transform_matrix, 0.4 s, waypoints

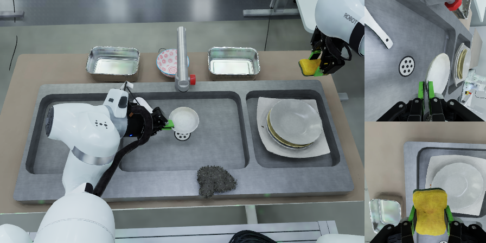R 515 -406 233, 0 -1 -100, -100 -8 0, 44. L 404 18 104, 27 -75 -60, 21 -56 80, 5. Camera -4 4 878, 48 -3 -88, -4 -100 2
right matrix: 0.077 -0.997 -0.002 0.515 -0.997 -0.077 -0.006 -0.406 0.006 0.002 -1.000 0.233; gripper: 0.044
left matrix: 0.939 0.208 0.274 0.404 0.344 -0.561 -0.753 0.018 -0.002 0.801 -0.599 0.104; gripper: 0.005

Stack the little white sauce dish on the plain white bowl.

right matrix: 0.078 -0.997 0.000 0.515 -0.997 -0.078 -0.007 -0.406 0.007 0.001 -1.000 0.233; gripper: 0.005
left matrix: 0.931 0.236 0.280 0.328 0.366 -0.590 -0.719 -0.109 -0.005 0.772 -0.636 0.115; gripper: 0.000
